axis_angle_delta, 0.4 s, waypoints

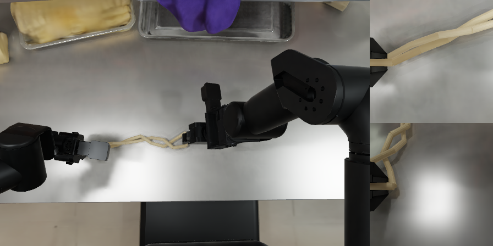R 305 34 23, -5 51 -86, 4 -86 -51, 10. L 270 354 23, 0 0 -100, -99 13 0, 10. Camera 193 2 917, 18 4 -98, 0 -100 -4

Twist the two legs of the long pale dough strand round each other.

right position: 0.0 0.0 0.1; rotation: 0.42 -0.07 -0.91 0.1; gripper: 2.2
left position: -0.1 -0.1 -0.1; rotation: 0.24 0.78 0.57 0.3; gripper: 2.9
